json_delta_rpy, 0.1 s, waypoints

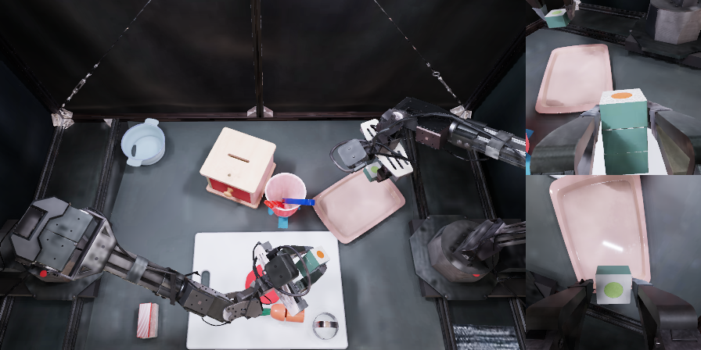R 184 -280 130, -8 2 -100, 92 38 -6, 36. L -32 -123 135, 48 -83 -27, -87 -50 -1, 36. Camera -230 -25 937, 45 2 -89, 0 -100 -2

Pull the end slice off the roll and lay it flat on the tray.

{"right": {"position": {"x": 33.8, "y": -22.6, "z": -66.2}, "rotation": {"roll": -1.9, "pitch": -4.0, "yaw": 11.2}, "grip": 0.01}, "left": {"position": {"x": -0.9, "y": 0.5, "z": -0.7}, "rotation": {"roll": 0.0, "pitch": -0.5, "yaw": -0.1}, "grip": 0.01}}
